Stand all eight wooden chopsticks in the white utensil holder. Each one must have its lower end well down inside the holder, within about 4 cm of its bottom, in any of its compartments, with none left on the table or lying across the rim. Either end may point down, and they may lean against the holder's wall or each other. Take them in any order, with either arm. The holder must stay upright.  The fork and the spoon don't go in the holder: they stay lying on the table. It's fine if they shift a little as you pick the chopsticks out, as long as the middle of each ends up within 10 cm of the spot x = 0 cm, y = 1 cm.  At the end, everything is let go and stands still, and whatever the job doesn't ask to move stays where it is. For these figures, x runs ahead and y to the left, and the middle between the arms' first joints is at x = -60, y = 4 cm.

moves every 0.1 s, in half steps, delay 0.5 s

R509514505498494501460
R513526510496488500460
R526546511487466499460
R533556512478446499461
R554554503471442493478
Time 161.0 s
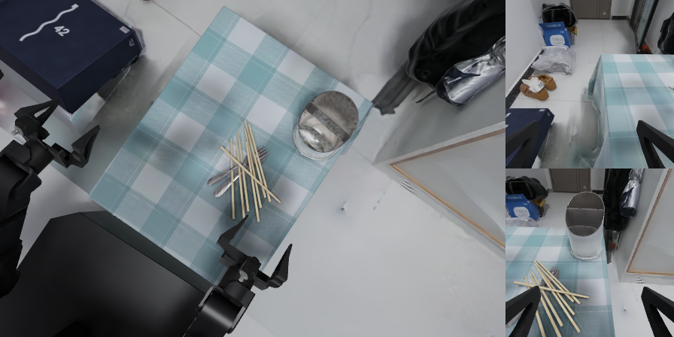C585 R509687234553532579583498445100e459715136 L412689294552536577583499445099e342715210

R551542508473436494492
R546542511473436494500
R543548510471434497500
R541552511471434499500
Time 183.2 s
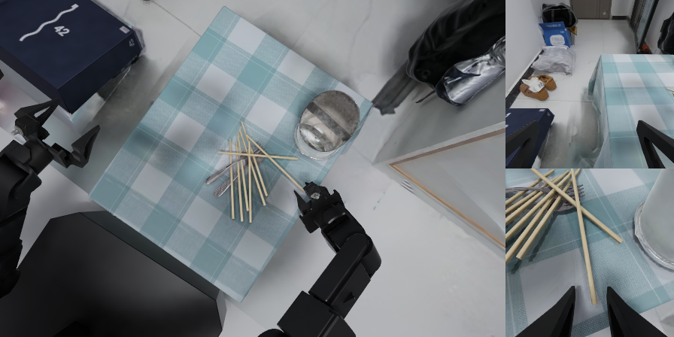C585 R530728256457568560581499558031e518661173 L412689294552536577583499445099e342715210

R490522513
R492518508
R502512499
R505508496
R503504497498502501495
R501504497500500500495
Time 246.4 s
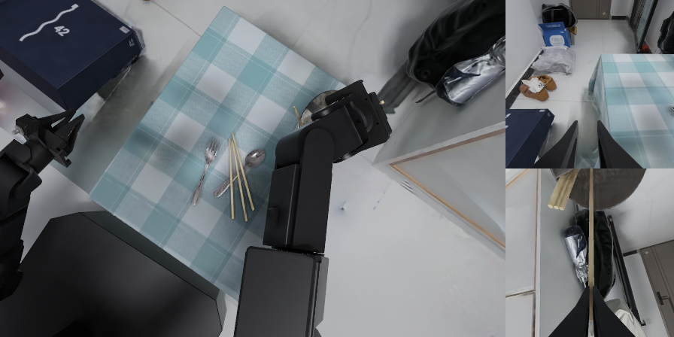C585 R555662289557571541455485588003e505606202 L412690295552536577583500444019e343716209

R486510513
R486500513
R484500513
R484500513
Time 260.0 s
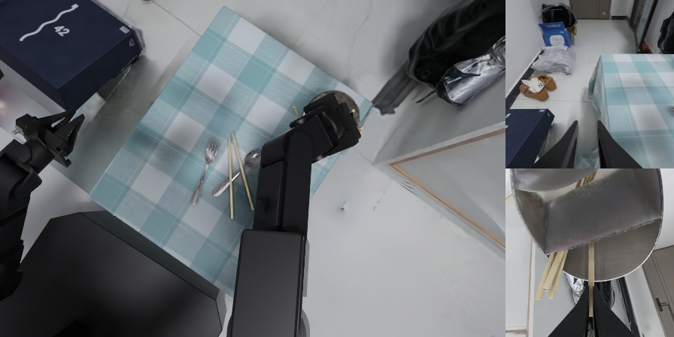C585 R550683292556572541454485588003e504618206 L412690295552536577583500444019e343716209

R489502509
R492502506
hold
hold
hold
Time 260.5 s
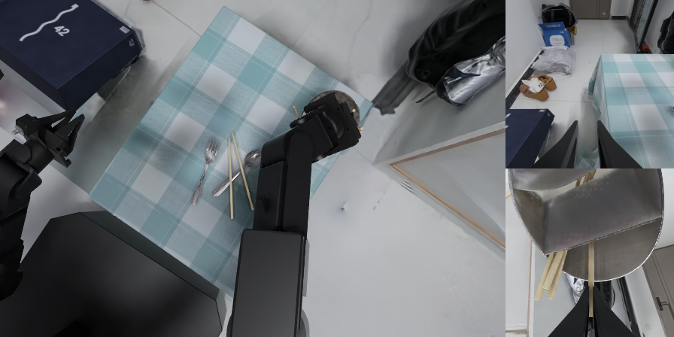C585 R550683292556571542455485588003e504619206 L412690295552536577583500444019e343716209

R502500499500500500523
R500500500500500500524
R500500500500500500518
hold
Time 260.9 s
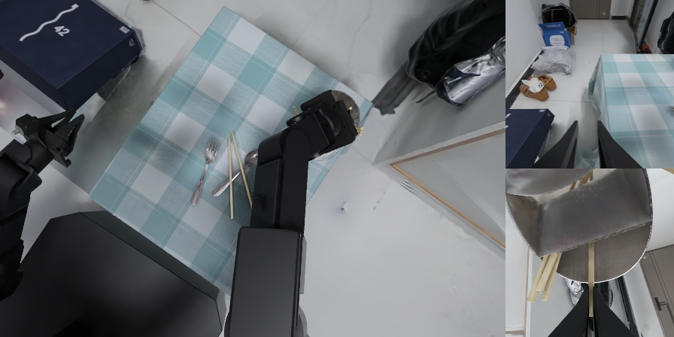C585 R549683293556571542454484587003e504619207 L412690295552536577583500444019e343716209

hold
hold
hold
R490496487505504507500
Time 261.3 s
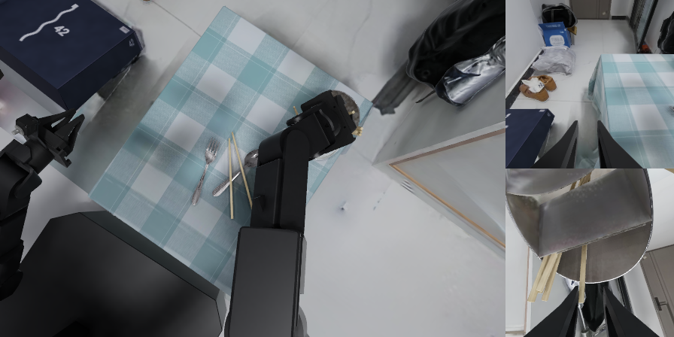C585 R549683293556571542454484587025e504619207 L412690295552536577583500444019e343716209

R481492476512508512500
R453492446526514530500
R442492414537526545500
R429506400541528556500
R419514406542528563500
R417518413540528563500
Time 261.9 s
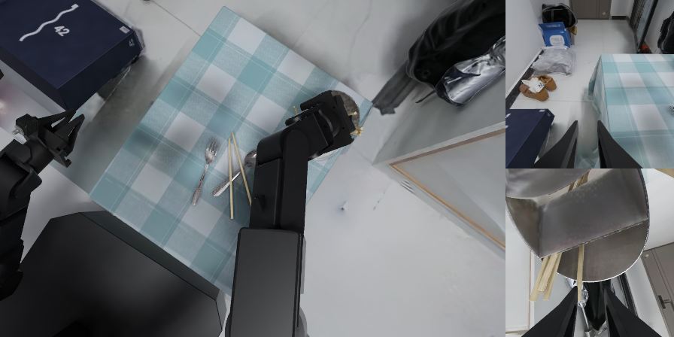C585 R547683293556571543457481588026e506620204 L412690295552536577583500444019e343716209

R432514412537532562500
R444518411533536562500
R448526409529536562500e494596374
R446536410523536564500e484586381
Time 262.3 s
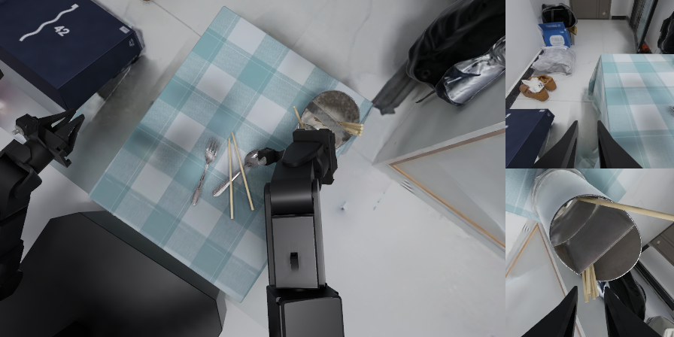C585 R537684277542576550490449586026e521630182 L412690295552536577583500444019e343716209

R441542412520536568500
R445550412513534566500
R445556412509532566500
R452572427505530563500
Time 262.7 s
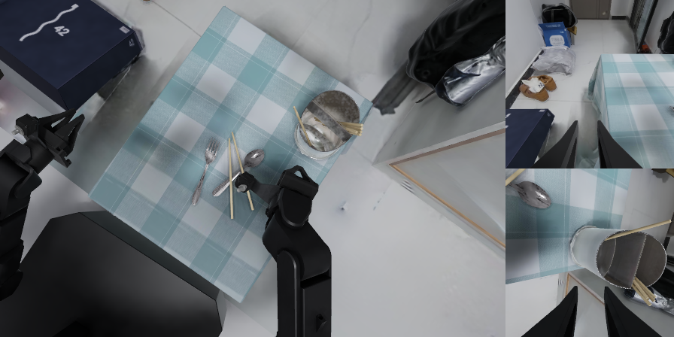C585 R523689260519577561540437567026e526652157 L412690295552536577583500444019e343716209

R457584440502528560500
R475568467498520542500
R492550486497512523500
R504516505500506511500
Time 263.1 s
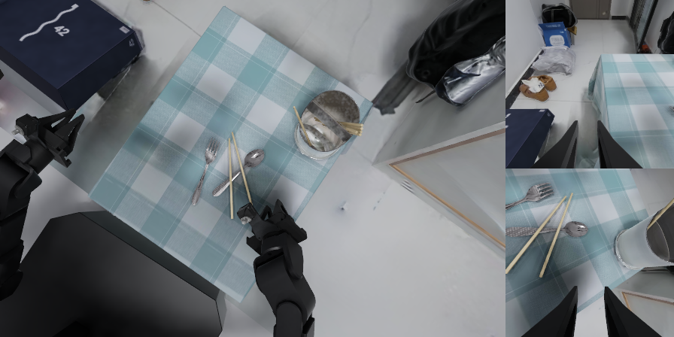C585 R511700244497573568583463542026e521667136 L412690295552536577583500444019e343716209

R501504506
Re494510501
hold
hold
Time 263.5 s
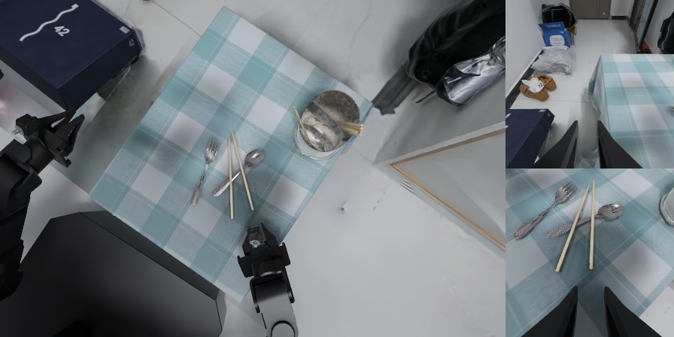C585 R503714234483569570596497527026e515674123 L412690295552536577583500444019e343716209

hold
hold
R497510514
R492522527
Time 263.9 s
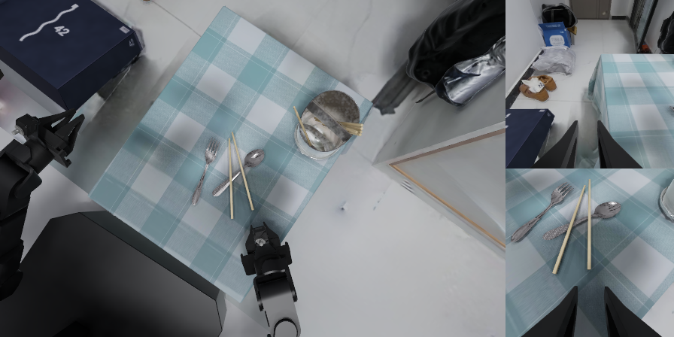C585 R504715235482568571597500525026e514676123 L412690295552536577583500444019e343716209

R485538546
R482544560504500498500
R492534551
R493526534
R505508517
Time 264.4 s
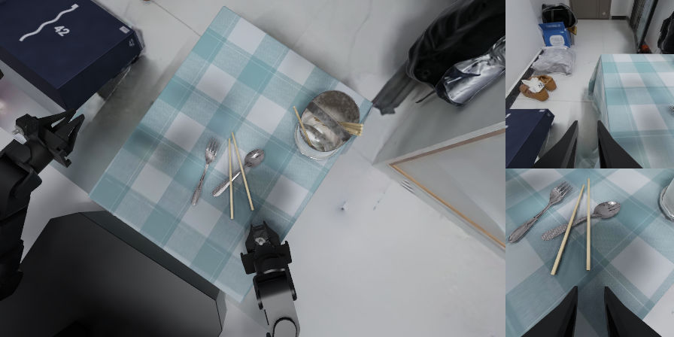C585 R504717235483569571597500524026e513678125 L412690295552536577583500444019e343716209

R505494513
R502488510
R502488510
R502488510
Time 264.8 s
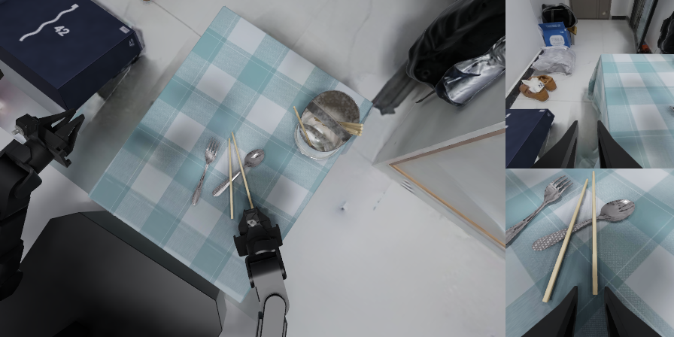C585 R500726243482568571597500524026e510684132 L412690295552536577583500444019e343716209

R502488510
R501490508
R499496503
hold
hold
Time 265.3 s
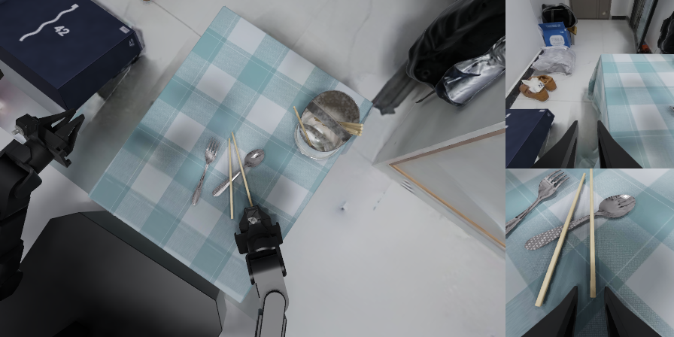C585 R500728244483569571597500524026e510684133 L412690295552536577583500444019e343716209

R495506509
R494514516
R494520518
R499522513
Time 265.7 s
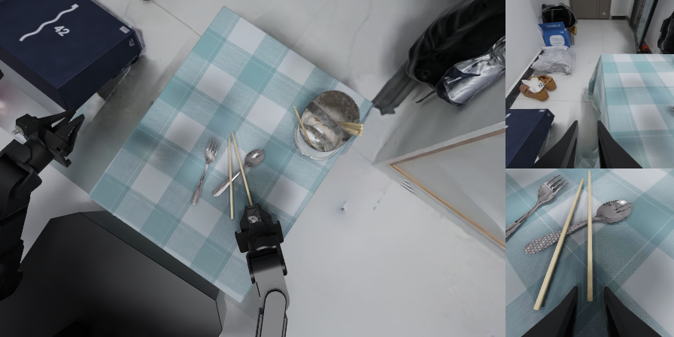C585 R501727245483568571597499524026e510684134 L412690295552536577583500444019e343716209

R503518507
R502514506
R502508504
R503506501
R503502501498500501475
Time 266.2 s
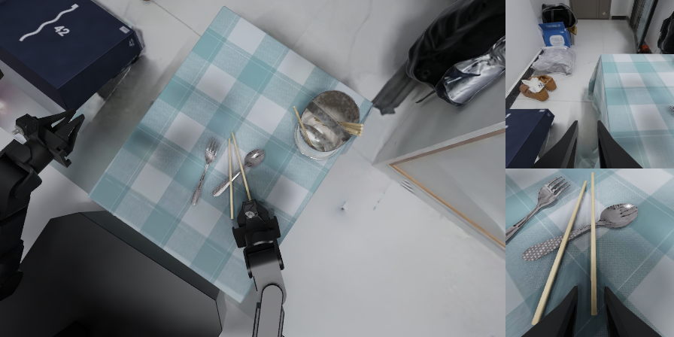C585 R499729248483567572597499525026e509685137 L412690295552536577583500444019e343716209

R504502498498500501475
R503502501500500500488
hold
R501504497
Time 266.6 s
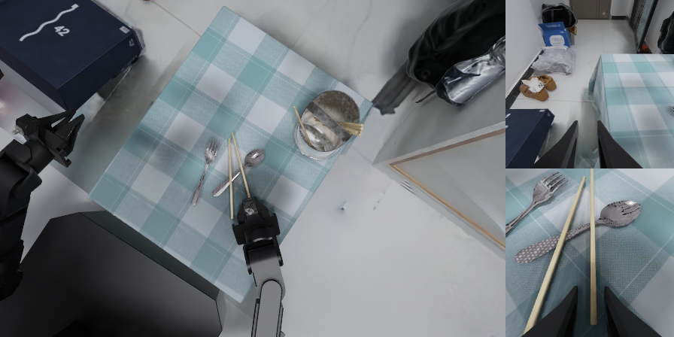C585 R499731249483568572597499524026e509686138 L412690295552536577583500444019e343716209

hold
R501486497
R501468497
R500422496501496491497
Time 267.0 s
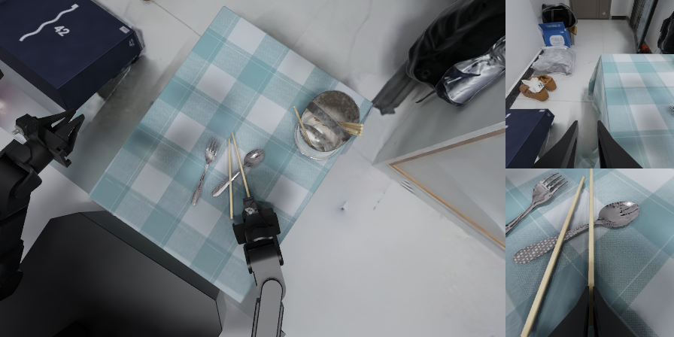C585 R499731249483568572597499525003e509686138 L412690295552536577583500444019e343716209

R499382494506492482497
R513340501510482463497
R522330501508474449497
R530332509507466436497
R535344511503464431497
R549356518496464430497e545406550
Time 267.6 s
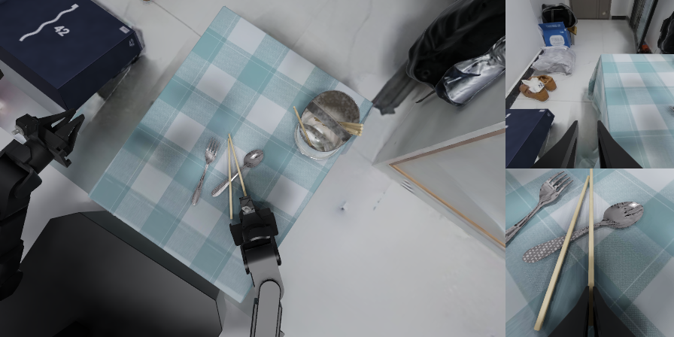C585 R498726248483571568596497526003e510684139 L412690295552536577583500444019e343716209

R559360527493462427497e540400559
R568370538489462429497
R579380542485466430497
R578390551481466434497
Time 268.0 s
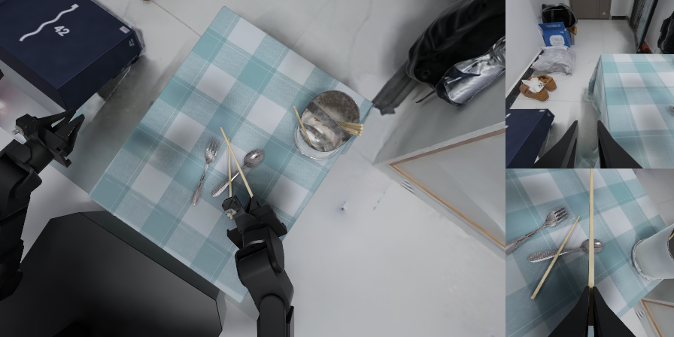C585 R502696250496573568583464544003e519671142 L412690295552536577583500444019e343716209

R574396556476464439497
R582402565473466442497
R582404569470466445497e475298563
R583418571464466446497e449260559
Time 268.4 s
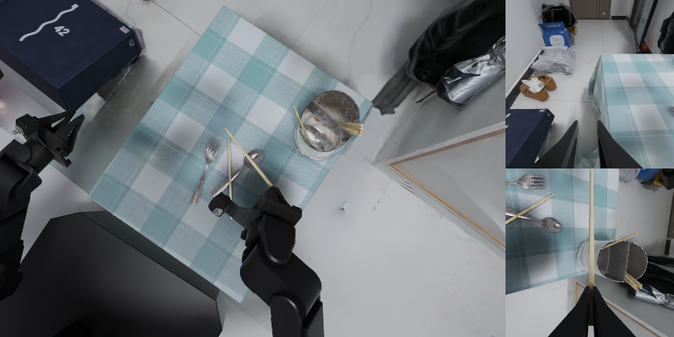C585 R514669254516575564537436567003e527650154 L412690295552536577583500444019e343716209

R614420573458466433497e417276575
R625450579457470440497e399342600
R630470580457476445497e392408620
R603490552472494464497
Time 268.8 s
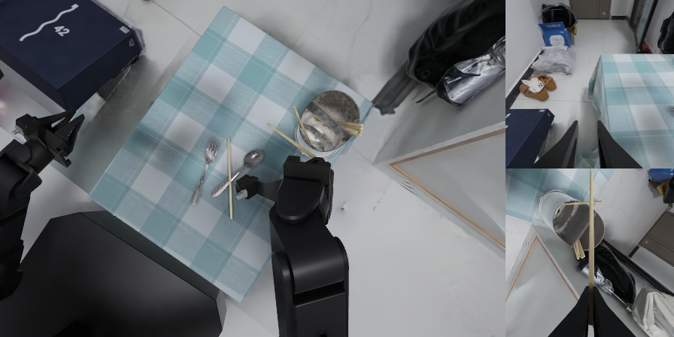C585 R529650266532575558489442581003e525627171 L412690295552536577583500444019e343716209

R570508527488504483497
R535516507496502495497
R525524492496506500497
R503522497
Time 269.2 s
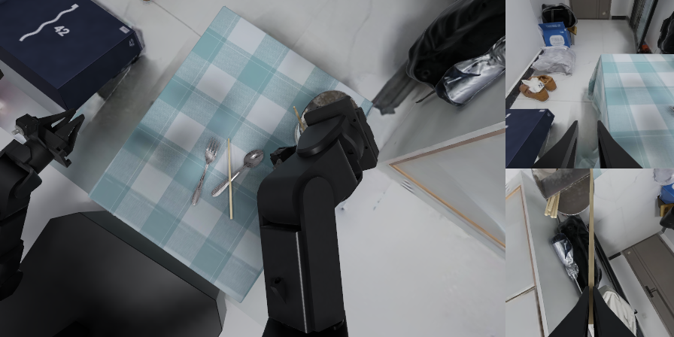C585 R543639283543573553450471582003e514595184 L412690295552536577583500444019e343716209

R497520499
R497520499
R497520499
R498518501
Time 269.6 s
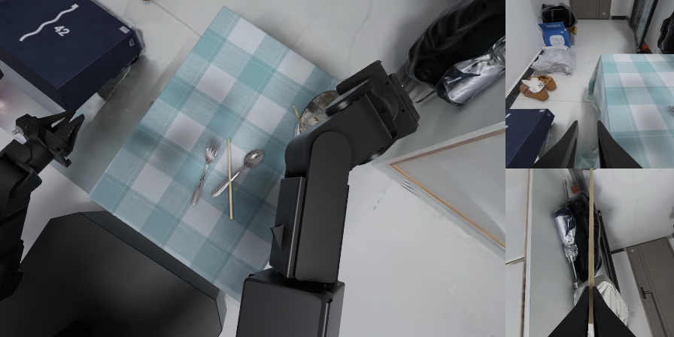C585 R554636289552571548447484583003e505591196 L412690295552536577583500444019e343716209

R498510501
hold
hold
hold
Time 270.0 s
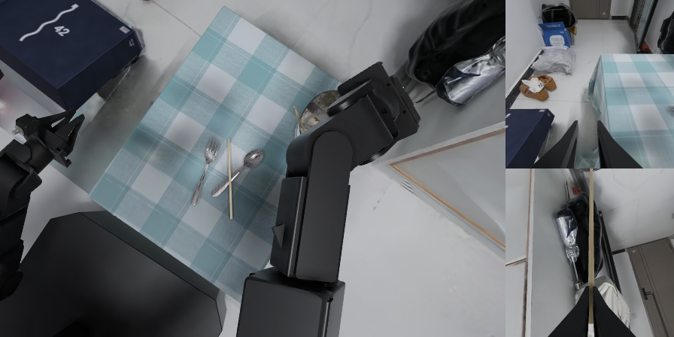C585 R555637289552571547447484583003e505592196 L412690295552536577583500444019e343716209

R498510501
R497518503
R493532505
R492540506
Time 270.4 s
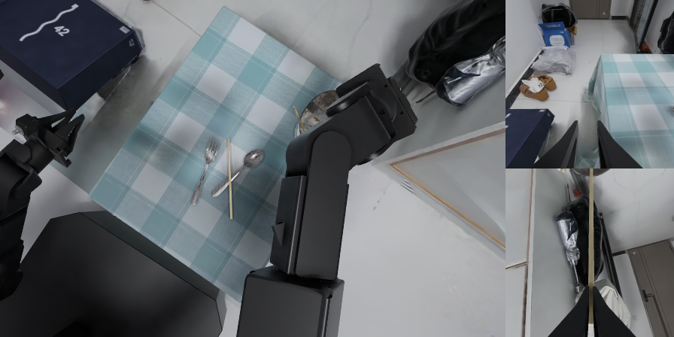C585 R554638289552572546447485583003e505593197 L412690295552536577583500444019e343716209

R490540507
R486540508
R483538507
R483540507
R482542508
R484544509
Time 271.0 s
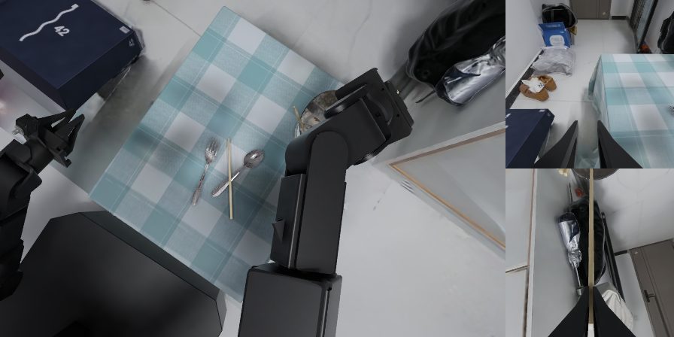C585 R555644289554571545448486584003e505596198 L412690295552536577583500444019e343716209

R481560510
R481574510
R479596511
R478608514
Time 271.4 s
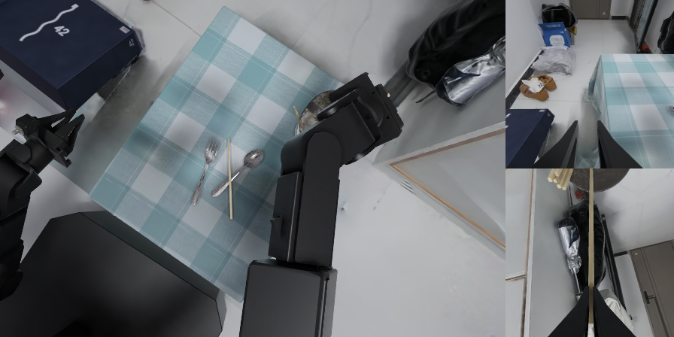C585 R555650290554571545448486584003e506600199 L412690295552536577583500444019e343716209

R478602514
R485590511
R496554506
R501534502
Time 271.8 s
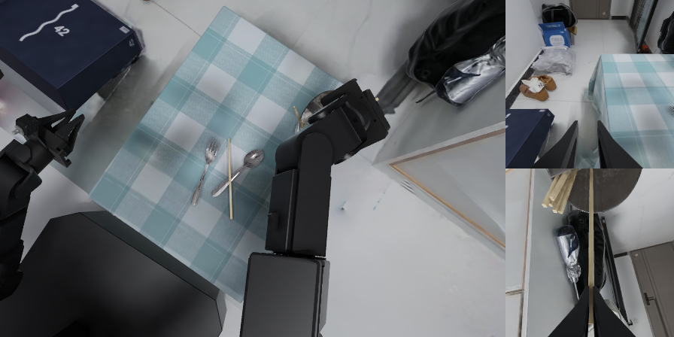C585 R553662291554571545447486584003e507606201 L412690295552536577583500444019e343716209

R502510504
hold
hold
hold
